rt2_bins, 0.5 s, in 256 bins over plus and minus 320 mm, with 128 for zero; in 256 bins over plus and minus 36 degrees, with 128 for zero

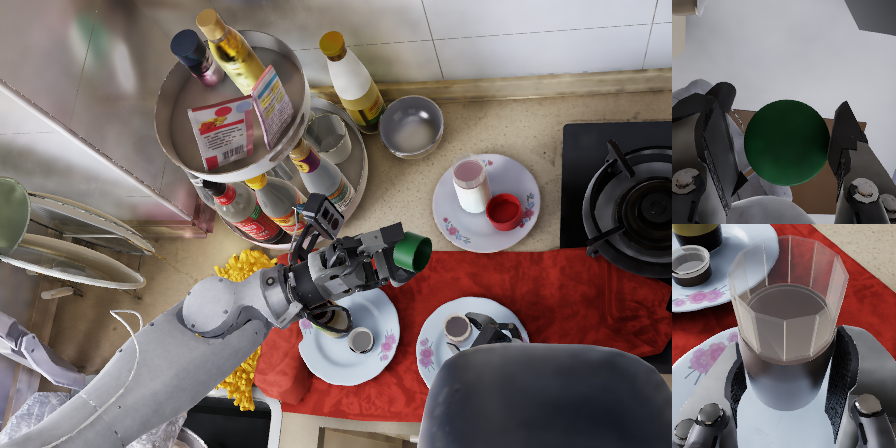R 309 122 72, 50 83 -23, 86 -51 1, 44. L 367 164 334, 40 -92 7, 18 15 97, 44. Camera 117 -10 1131, 31 30 -90, 10 -96 -28

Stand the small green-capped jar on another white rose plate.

0 122 131 121 128 129 135 255 128 128 128 128 128 128 255
